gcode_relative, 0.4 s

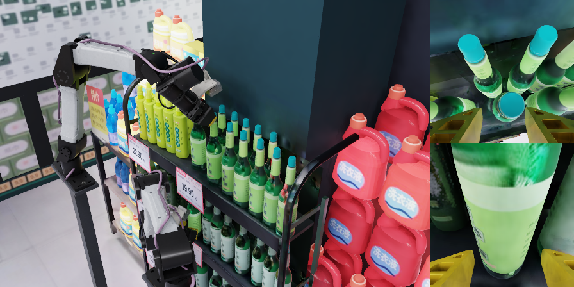R 288 73 -240, 94 10 -34, 12 -99 4, 56. L 325 -9 229, 68 -12 -72, -16 -99 1, 35. Camera -324 -866 796, 53 67 -52, 78 -62 -1

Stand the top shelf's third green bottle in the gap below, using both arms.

T1 G91 G1 X-57.8 Y-4.4 Z24.7 A0.0 B-0.2 C0.1 S59.8
T2 G91 G1 X5.8 Y-1.2 Z-6.4 A0.2 B0.1 C0.0 S30.2
